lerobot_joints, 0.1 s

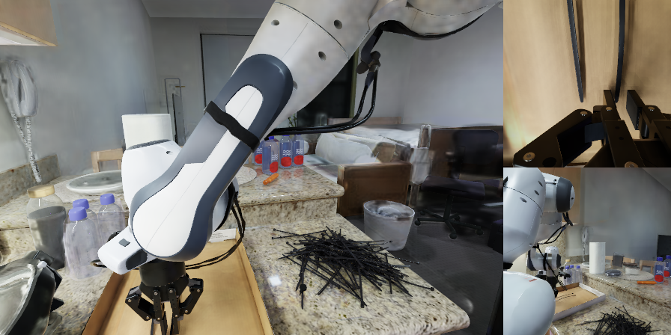R joints 22 23 19 -122 -13 145 -112, 427 381 23, -1 -1 -100, -29 -96 1, 19. Camera 21 402 426, 87 -43 -25, -44 -90 -2
{"j1.pos": 22.2, "j2.pos": 22.7, "j3.pos": 19.2, "j4.pos": -122.3, "j5.pos": -12.8, "j6.pos": 144.8, "j7.pos": -112.2, "grip.pos": 21}

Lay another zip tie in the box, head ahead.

{"j1.pos": 22.1, "j2.pos": 18.8, "j3.pos": 19.5, "j4.pos": -122.8, "j5.pos": -9.9, "j6.pos": 142.1, "j7.pos": -110.2, "grip.pos": 21}
